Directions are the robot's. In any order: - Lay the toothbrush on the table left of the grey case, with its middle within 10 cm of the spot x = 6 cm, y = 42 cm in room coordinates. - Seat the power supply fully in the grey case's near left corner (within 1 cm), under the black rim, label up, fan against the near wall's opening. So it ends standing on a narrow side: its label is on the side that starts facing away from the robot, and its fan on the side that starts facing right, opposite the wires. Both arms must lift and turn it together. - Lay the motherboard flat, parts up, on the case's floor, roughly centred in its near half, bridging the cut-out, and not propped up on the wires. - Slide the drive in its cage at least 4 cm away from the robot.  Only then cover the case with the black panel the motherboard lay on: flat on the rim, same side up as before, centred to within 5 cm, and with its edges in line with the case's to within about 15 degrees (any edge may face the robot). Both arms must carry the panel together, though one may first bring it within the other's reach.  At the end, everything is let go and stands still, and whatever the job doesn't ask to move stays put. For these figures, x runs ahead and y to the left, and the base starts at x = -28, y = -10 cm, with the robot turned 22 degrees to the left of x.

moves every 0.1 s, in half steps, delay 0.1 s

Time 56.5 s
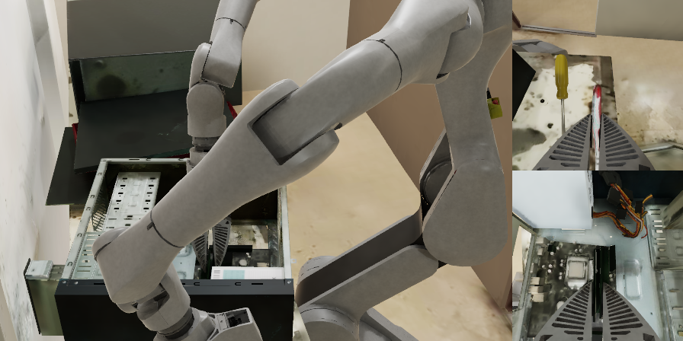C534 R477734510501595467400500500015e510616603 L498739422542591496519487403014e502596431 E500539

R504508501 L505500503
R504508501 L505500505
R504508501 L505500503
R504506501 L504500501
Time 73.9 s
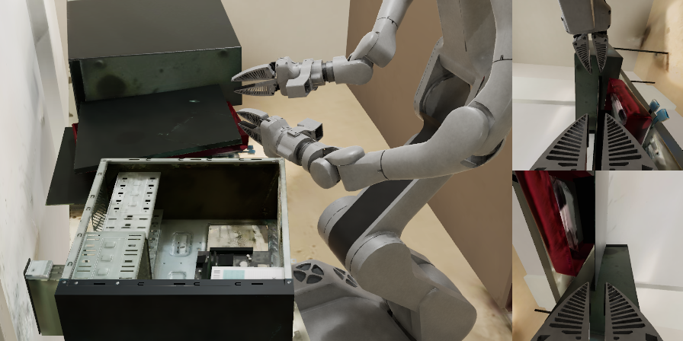C534 R485717677403521515479402502024e614652714 L491716633440508579511599498025e593657519 E500539

R499508506500502500500 L496502505
R497508507e511508485 L495504502496498500500
R495506507502502501500 L492504503
R497510507 L494502504
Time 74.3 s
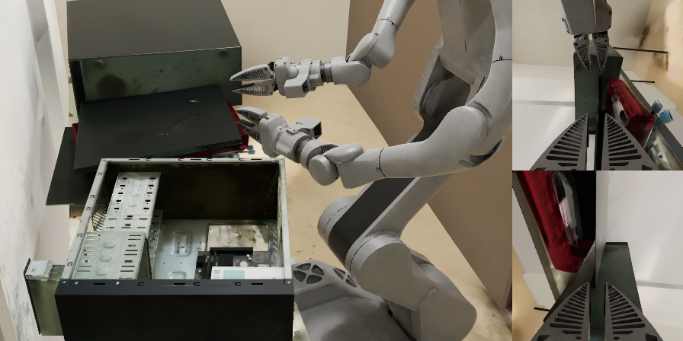C534 R484717679403520516480402501024e615653713 L490716635439509579511599497025e592657519 E500539

R498510506500502500500 L496504505
R499506502 L496504500
L496504498
L499504497
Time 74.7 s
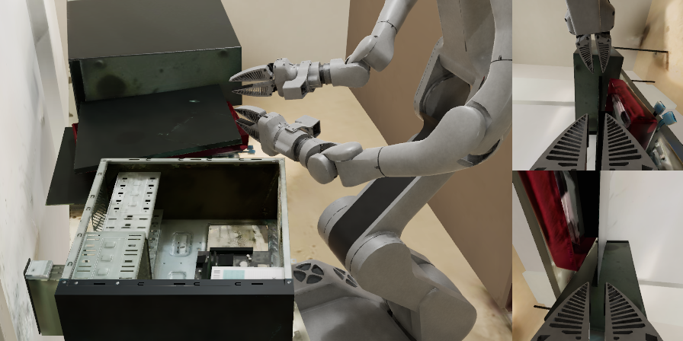C534 R484718680404520517480402501024e616653712 L490715636439509579511599497025e592658520 E500539

L499504497
L499504497
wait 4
R490502502 L493502506
R480504502 L486502512
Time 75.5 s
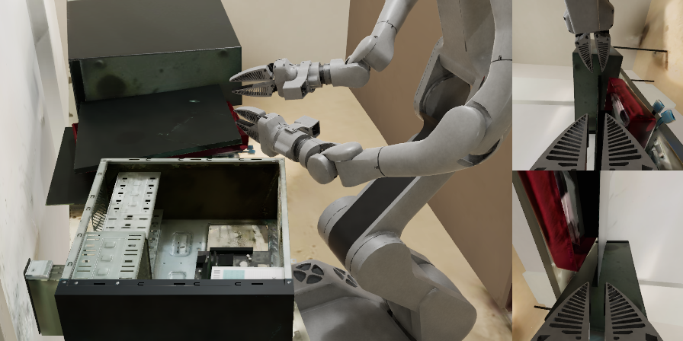C534 R484718680404520517480402501024e616654712 L489716635439509579511599496025e592658520 E500539

R467506501 L475500518
R458508502 L470500524
R454506502 L468498530
R454506502 L468498530
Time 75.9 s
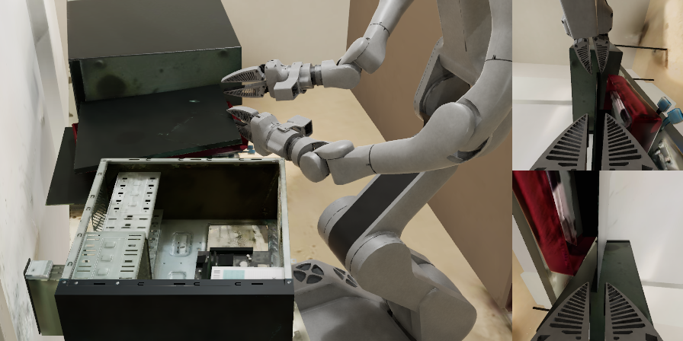C534 R477719681404520517480402501024e612656711 L484717638439510578511599495025e588658524 E500539

R462506501 L473496523
R471504503e491510492 L479494519
R484502502498500506475e507514479 L490494513499500502475
R496500498496500514475 L497494507500500504475
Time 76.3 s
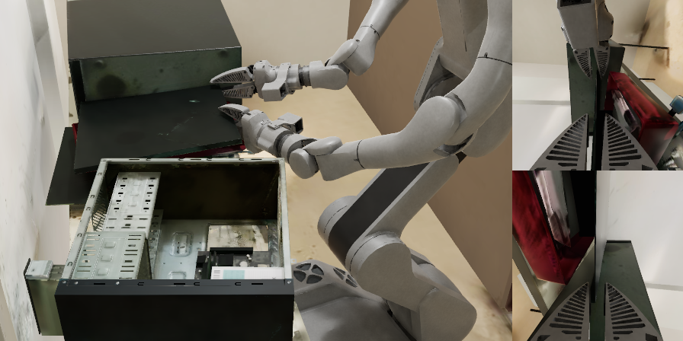C534 R470720682403519517481402502016e608659709 L479718642439510578511599495016e583658529 E500539

R502498496497502518493 L499496502499502506493
R500498496496502520494 L500496500499502508495
R500490496499500513495 L500490500499500506495
R500482496 L500482500501500503495
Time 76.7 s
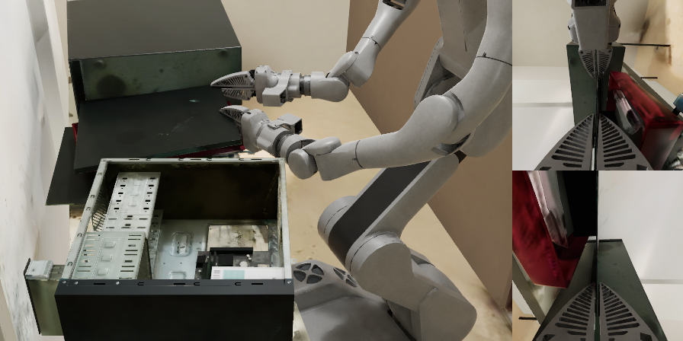C534 R470720682402508518492400504004e611662703 L479717643439508579506600494006e582657530 E500539

R500458496502500505496 L500460500503500503495
R502440496503500508496e517488505 L503444499504500506495
R502418494505498509496e521484511 L503424499505500509495
R505410493505500509496 L505414498505500509495
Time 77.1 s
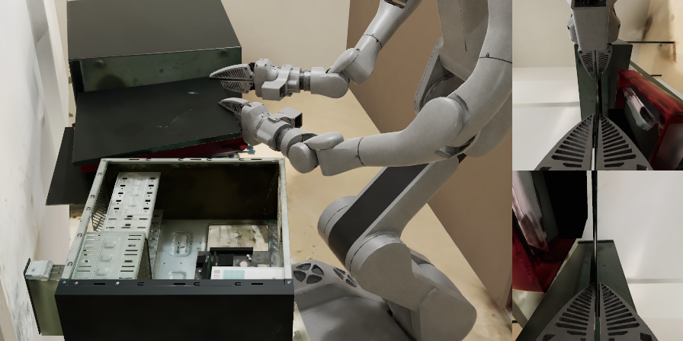C534 R469711681402504518496400503004e612661704 L479709642438506578503600495006e584657526 E500539

R505418493503500508496 L503422497506500507495
R502430494504498506496 L503432499506502507495
R503450497 L504452502505502504495
R503466497503500503496 L502466501e511502494
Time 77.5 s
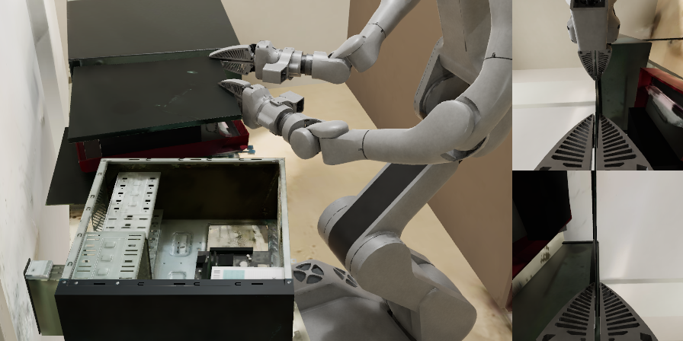C534 R470697681402500518501400501004e614658707 L479697641438501579498600497006e587655521 E500539

R503482497 L500480500e509504499
R503494497 L503492503
L503496503
L503496503
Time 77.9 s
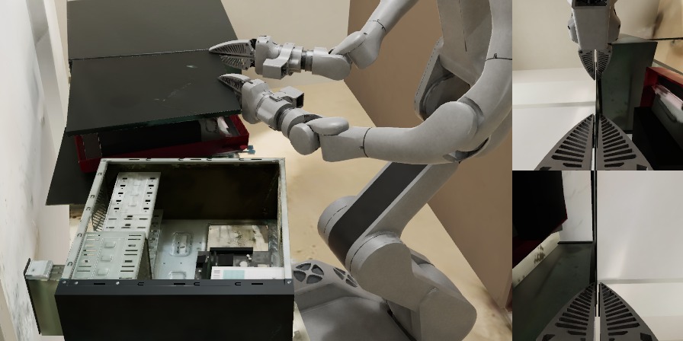C534 R470693680402498518502400501004e614658708 L479693641438500579498600498006e588655520 E500539

L503494503
L501494503
L502494501
L502496501
L502496501
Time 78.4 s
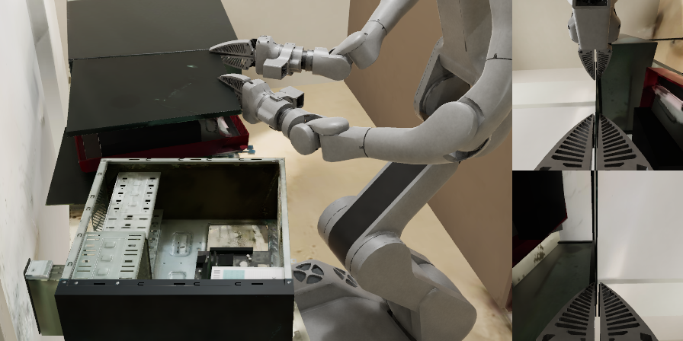C534 R470693680402498518502400500004e614657708 L479693641438500579498600498006e588655520 E500539

R500494496 L501490498
R499488491498498499496 L502484494499498502495
R498484473496492498496 L507476479497494501495
R498480458496490498496 L513474464498490499495
R494482439498484499496 L516478448498486499495
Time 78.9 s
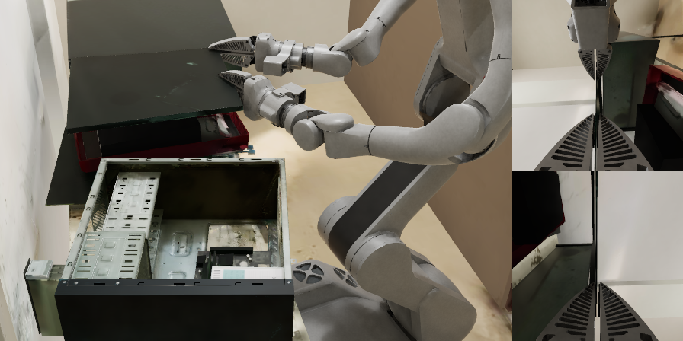C534 R470690679401498517502400501004e613657709 L480690639437500578497600497006e590655518 E500539

R489488428498480499496 L518484438498482499495
R490492441498484499496e496498505 L514490452500486500495
R486496442498480499496e492498508 L511494455500482500495
R476498433497476501496 L511496450500476500495
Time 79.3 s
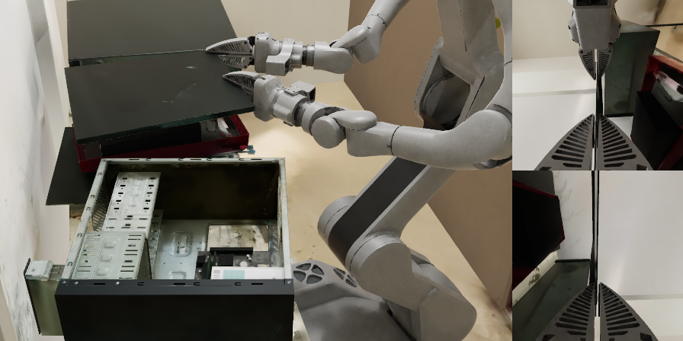C534 R468687666400498505502400502004e610656712 L482686628428501570497600496006e602655512 E500539

R483498449498480499496 L509498465500482500495
R479498447498480499496 L506500466501482498495
R471496435498474499496 L506498457500476500495
R479498447500480500496 L505500467500482500495
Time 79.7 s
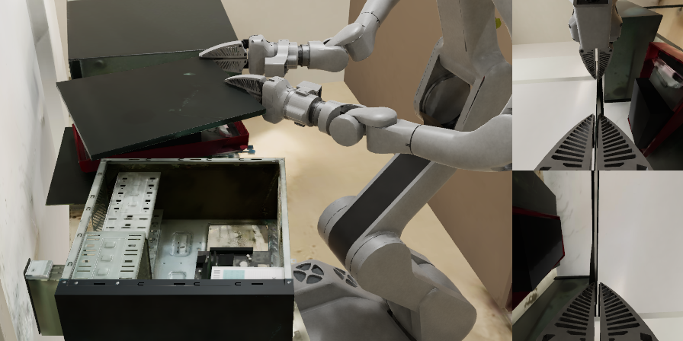C534 R464687655400498491501400503005e606655715 L484685620419501559498600495006e610657511 E500539

R479498447499480502496 L504500469500482500495
R473498436497476501496 L501498461498478499495e539520517
R476496444498480499496 L503498468500482500495
R476494444500480500496 L501500468502482501495
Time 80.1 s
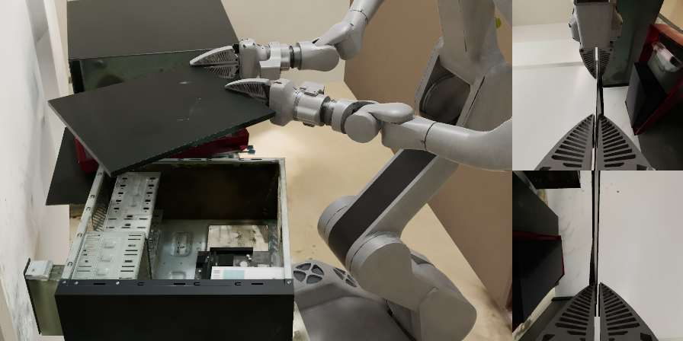C534 R460687645403498477501400503005e599654718 L484685612412501547499600494006e616660513 E500539

R472496434500476500496 L499500462500478500495
R473494441499478502496 L499498467500482500495
R474494439497478501496 L497498466502482501495
R470498433497476501496 L494500463500478500495
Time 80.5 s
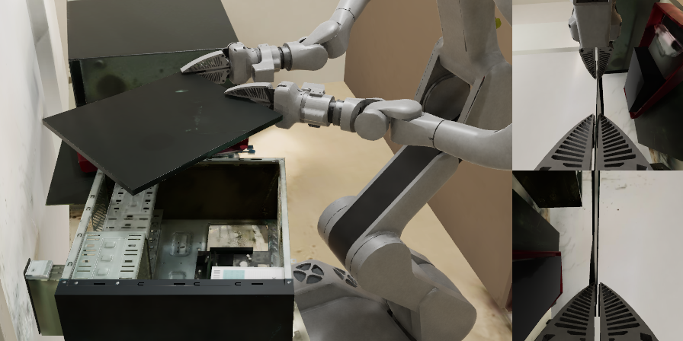C534 R456687635406498465501400503004e592654719 L483685606407501536499600494006e620663516 E500539

R474498439500480500496 L495500467500480500495
R474500439500480500496 L495502467500482500495
R472500434498478499495 L492504464500480500495
R474500439498480499496 L492504468500480500495
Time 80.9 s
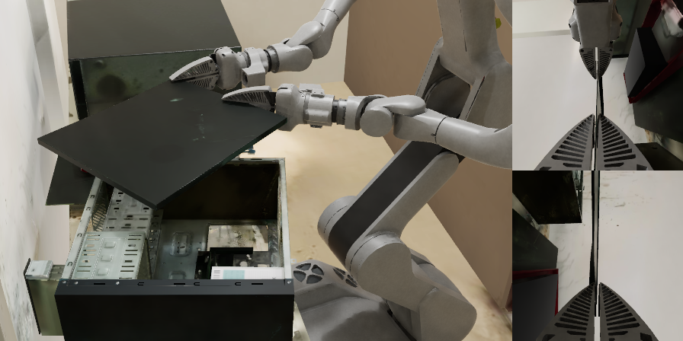C534 R450686624412498453501400504005e584655719 L482685598403501523500600494006e622666521 E500539

R475498437500480500496 L492502468500480500495
R473500432500478500496 L490504463500480500495
R473498436498478499496 L490502467500482500495
R474498434498478499496 L490502467500482500495
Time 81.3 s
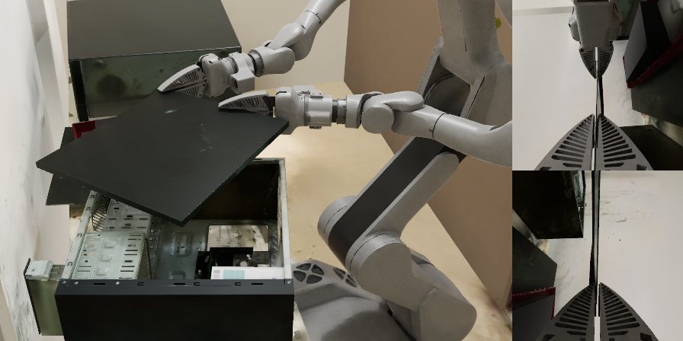C534 R445688612419498441500400503005e574657716 L480686591400501508501600494006e623670527 E500539

R474498430497478501496 L487502464500480500495
R473496432497480501496 L485502463499480502495
R474494430497480501495 L486500461499480502495e495516541
R475496426498480499495 L487502460499480502495
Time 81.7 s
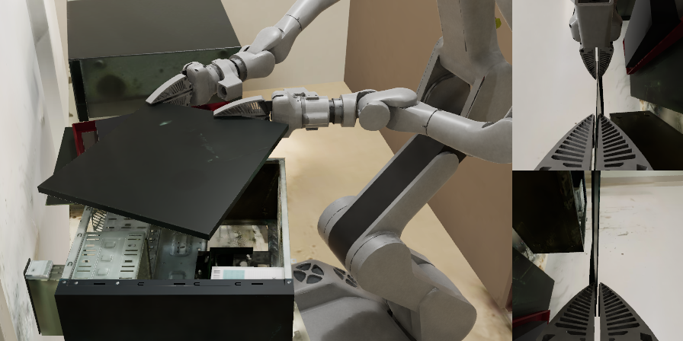C534 R439689598430498429500400504005e563660708 L477687583400501493502600494006e621673534 E500539

R476498424500480500495 L487504460500480500495
R478494425499480502495 L485502459500480500495
R478494423497480501495 L486502457499482502495
R483492438498484499495 L488500467499486502495
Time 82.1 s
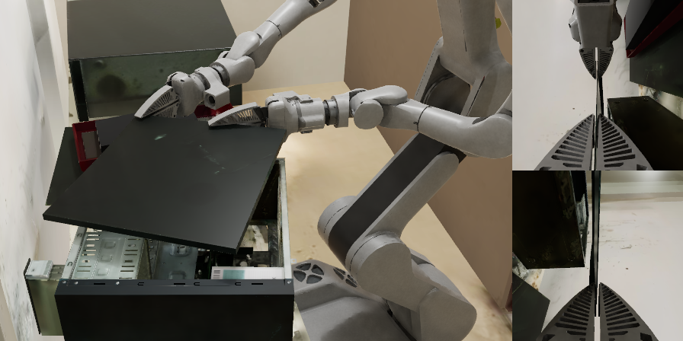C534 R435691584440498420499400503005e552663698 L475689574402502480503600495006e619675541 E500539

R487490440497486501495 L490498463499488502495
R488496432498486499495 L491502455500488500495
R490496426501486498495 L493502451502486501495
R492494427503486499495 L493500451504486502495
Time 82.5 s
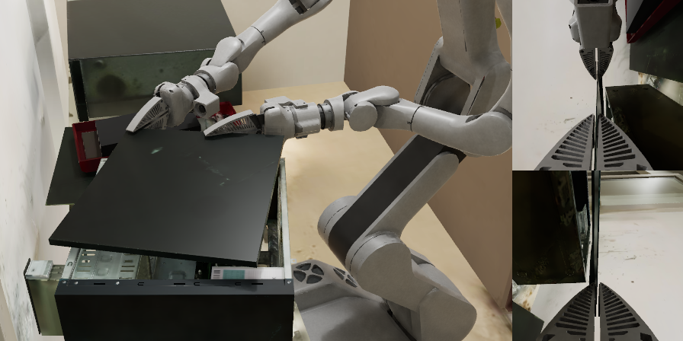C534 R433692571448499415498400502005e544663688 L473690566404502471504600496006e617676544 E500539

R495494450504492500495 L494500467506492501495
R497494471507496499495 L497500481509496499495
R499498487507498499495 L499502493509498499514
R501502494505498498495 L500506500507500499513
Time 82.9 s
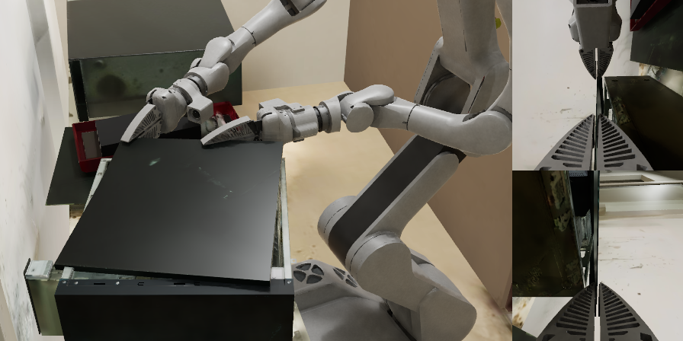C534 R432692563452503412498400497005e539663681 L472691559406504465504600501006e617676545 E500539

R503510499 L501510513502500501511
R502514501496500498496 L502516525
R503520499494500499496e502508475 L506524531496500500500
R503520497494500499496 L507526529494500499500
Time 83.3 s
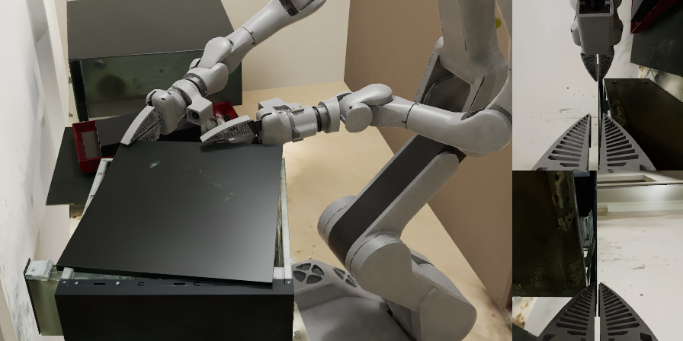C534 R432694563453504412498400497004e538663680 L472692562406503465503600502017e616676548 E500539

R501518498492500499496 L505528528492500499500
R498516499491500501496 L506528527491500501500
R499512497491500501496 L505526519494500499500e504502526
R499506497494500499496 L504522515496500498500
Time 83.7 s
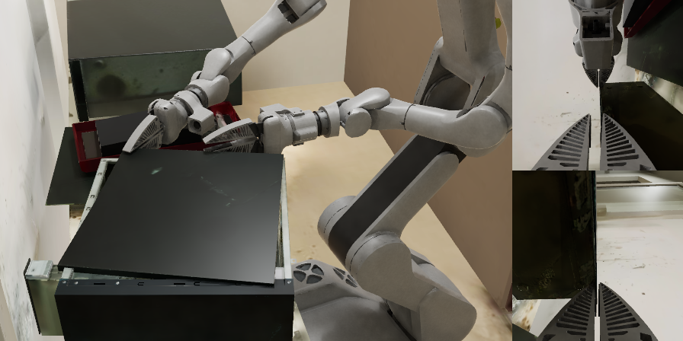C534 R432698563453500412498400501004e538664675 L473696567406501465502600497018e615677552 E500539

R499504497496498498524 L504508517
R501504498498498499524 L503496519
R501502498500500500518 L499480517
R502500501 L494468513
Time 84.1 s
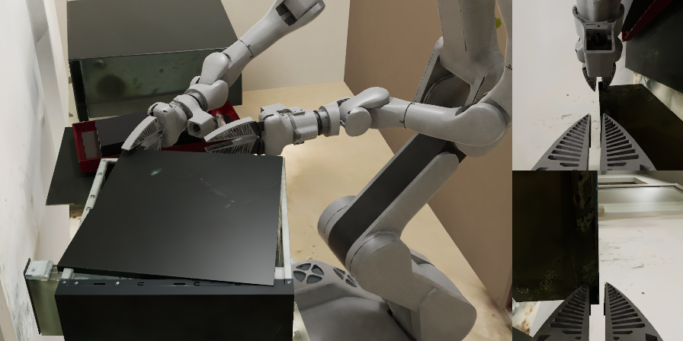C534 R432699563453497412499400504024e537664671 L473697570406501466502600495018e616677556 E500539

R503502519 L490464509
R502506536 L487464505
R505498554 L488466503e497500507
R510492563 L488470502e501500509
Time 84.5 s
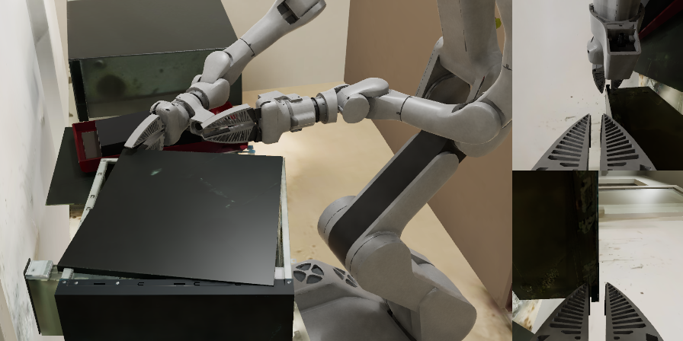C534 R433700565454497411499400503026e538664674 L472691573406501466503600496018e613677556 E500539

R508498547 L495490507
R508488532 L498494506
R504472526 L497494503
R504474526 L495492502
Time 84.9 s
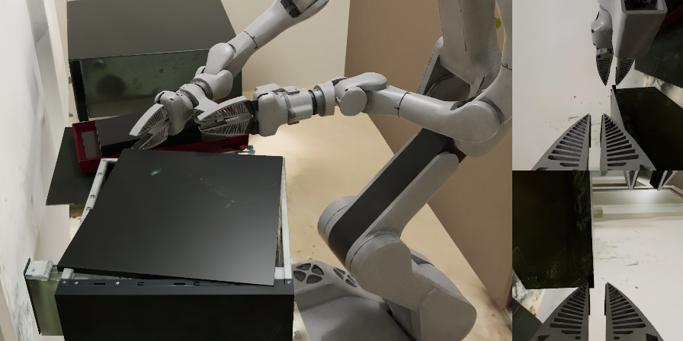C534 R435697574454497411499400504026e541663683 L470686573406501465503600496018e613677557 E500539

R501482522 L495492502
R498486519 L497494503
R496486515 L497494503
R494486513 L497496501
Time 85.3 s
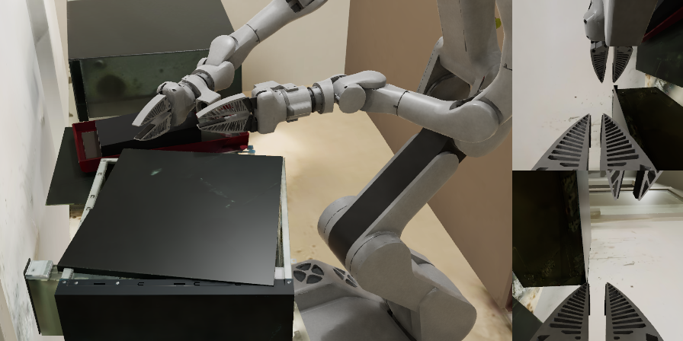C534 R436693577454497411499400504026e542662688 L470684573406501465503600496018e612676557 E500539

R493486510 L499496502e508502508
R494488508 L499496502e509502508
R494486508 L500502504
R494486508
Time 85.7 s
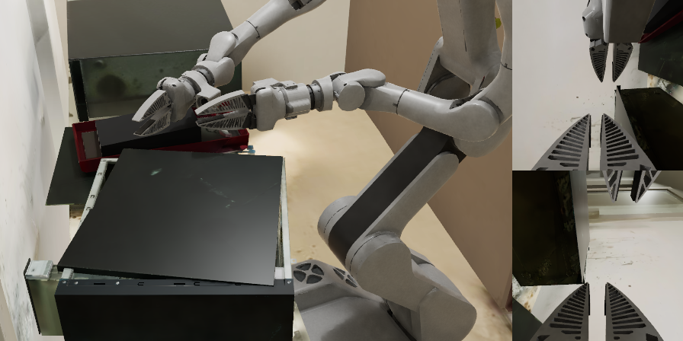C534 R436691577454497411499400504026e542661690 L469682573406500465502600495018e613677558 E500539

R494492508
R495496507
R493498506
R493496506
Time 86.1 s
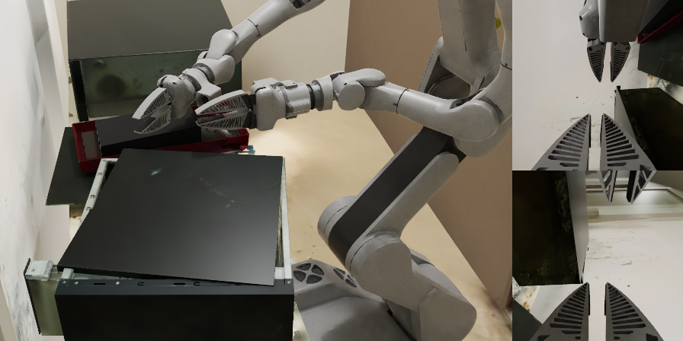C534 R437690578454497411499400504026e543661691 L469682573406501465502600496018e613677558 E500539

R493496506
R493496506
R497498503
hold
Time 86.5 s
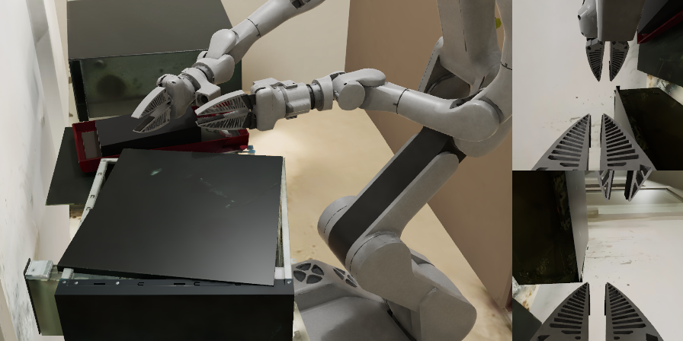C534 R436689578453497412499400504026e543661691 L469682573406501465503600496018e613677558 E500539

hold
hold
hold
hold
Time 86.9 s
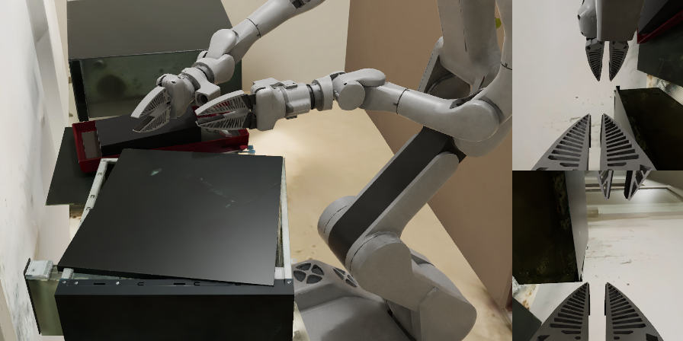C534 R436689578453497412499400504026e543661692 L469683573406501465503600496018e613677558 E500539

hold
hold
hold
hold
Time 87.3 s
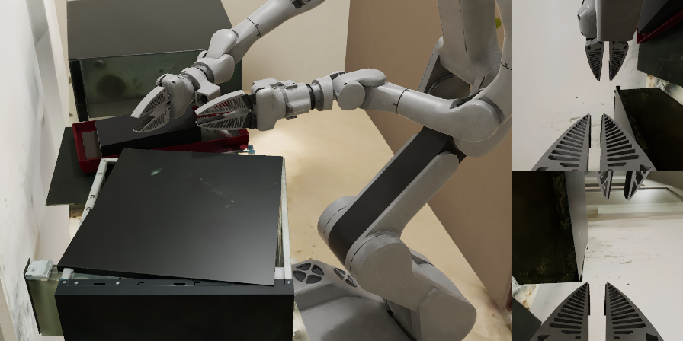C534 R436689578453497412499400504026e543661692 L469683573406501465503600496018e613677558 E500539

hold
hold
hold
hold
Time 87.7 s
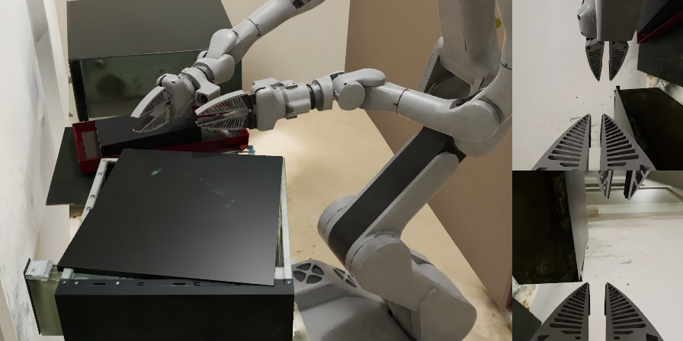C534 R436689578453497412499400504026e543661692 L469683573406501465503600496018e613677558 E500539

done
